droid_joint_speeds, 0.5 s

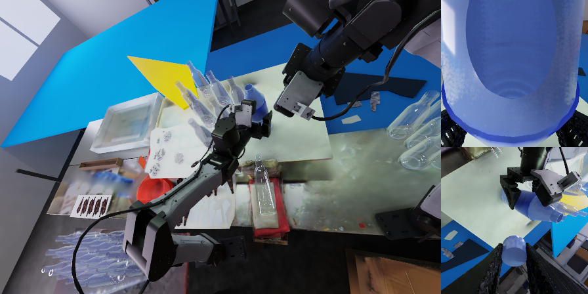R joints 35 101 133 -88 -2 -103, 305 -83 355, 43 35 -83, 53 64 55, 30. L joints -37 91 53 23 -1 1, 393 15 210, 77 -58 -27, -60 -80 0, 91. Camera 3 -1 702, 50 28 -82, -13 -91 -39

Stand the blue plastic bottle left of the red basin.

[0.00, 0.00, 0.00, 0.00, 0.00, 0.00, 0.75, 0.00, 0.00, 0.00, -0.01, -0.01, 0.00, 0.47]
